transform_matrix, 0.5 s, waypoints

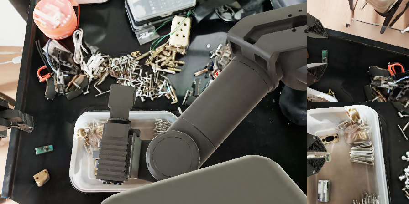R 200 93 74, 3 13 -99, -28 -95 -13, 11. L 308 302 113, 0 0 -100, 3 -100 0, 49. Camera 142 21 802, 24 -5 -97, -19 -98 0
right matrix: 0.960 -0.279 0.033 0.200 -0.281 -0.951 0.128 0.093 -0.005 -0.132 -0.991 0.074; gripper: 0.011
left matrix: 1.000 0.029 -0.002 0.308 0.029 -1.000 -0.001 0.302 -0.002 0.001 -1.000 0.113; gripper: 0.049

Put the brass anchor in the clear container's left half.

right matrix: 0.961 -0.274 0.033 0.186 -0.276 -0.952 0.131 0.110 -0.004 -0.135 -0.991 0.024; gripper: 0.000
left matrix: 1.000 0.029 -0.001 0.308 0.029 -1.000 -0.001 0.302 -0.001 0.001 -1.000 0.113
